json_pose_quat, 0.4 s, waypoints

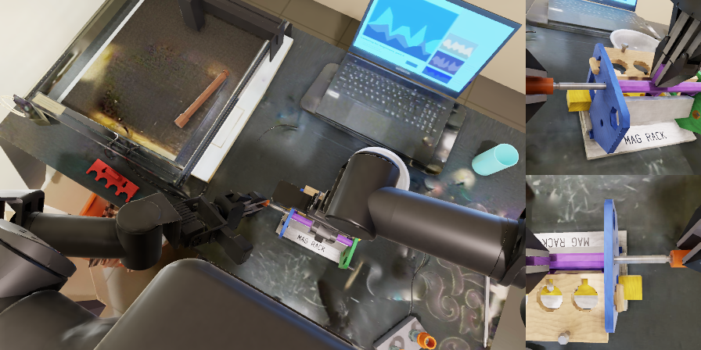R 315 -56 119, 0 0 -100, 100 5 0, 8. L 297 104 104, 65 -45 -61, -70 -4 -71, 17. Camera 166 16 899, 24 13 -96, 49 -87 0
{"right": {"position": [0.315, -0.056, 0.119], "rotation": [0.001, -0.689, -0.725, -0.002], "gripper": 0.008}, "left": {"position": [0.297, 0.104, 0.104], "rotation": [0.112, -0.583, 0.683, -0.425], "gripper": 0.017}}

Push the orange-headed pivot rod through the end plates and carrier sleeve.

{"right": {"rotation": [0.002, -0.689, -0.725, -0.002], "gripper": 0.000}, "left": {"position": [0.297, 0.088, 0.106], "rotation": [0.102, -0.572, 0.691, -0.430], "gripper": 0.000}}
